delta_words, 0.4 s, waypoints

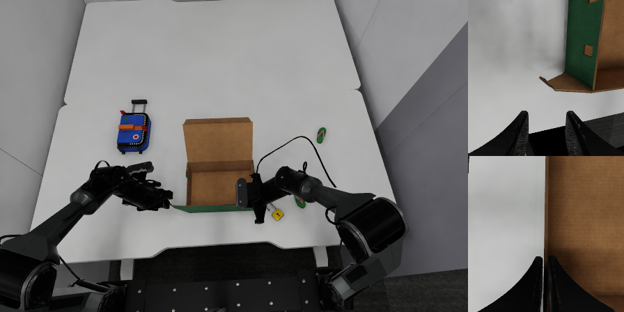R 26 868 261, -50 87 -2, -4 0 100, 2. L -215 823 246, 31 95 0, 95 -31 3, 30. Camera 939, 0 90 44, 100 1 0

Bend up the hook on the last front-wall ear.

R right 4 down 12 cw 1 tipright 1 close 2 L left 8 down 41 away 20 cw 10 close 29
